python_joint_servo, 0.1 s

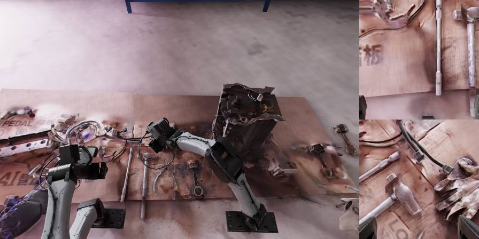R joints 49 128 94 -15 -5 -4, 365 115 220, 35 54 -76, 82 -57 -2, 74. L joints 16 45 40 -62 7 15, 178 359 295, 42 0 -91, 0 -100 0, 98. Camera -131 -46 1134, 57 3 -82, 3 -100 -2
right.servo_j([0.859, 2.242, 1.636, -0.269, -0.085, -0.072])
right.gripper.move(0.074)
left.servo_j([0.280, 0.780, 0.702, -1.075, 0.121, 0.256])
left.gripper.move(0.098)

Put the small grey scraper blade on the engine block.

right.servo_j([0.918, 2.474, 1.724, -0.091, -0.134, -0.142])
